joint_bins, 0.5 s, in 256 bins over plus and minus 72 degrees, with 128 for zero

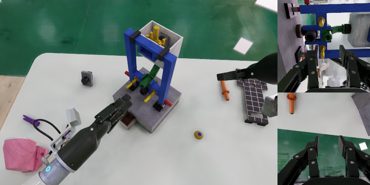R joints 119 -36 -82 84 -97 -61 -74, 549 -258 200, 47 22 -85, -27 96 10, 39. L joints -44 56 58 -53 -23 56 -12, 472 52 172, 76 -65 0, -1 -1 100, 40. Camera 238 -3 651, 49 4 -87, 2 -100 -3

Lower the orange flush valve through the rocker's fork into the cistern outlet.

116 128 124 128 114 139 143 107 128 128 128 128 128 128 128 108
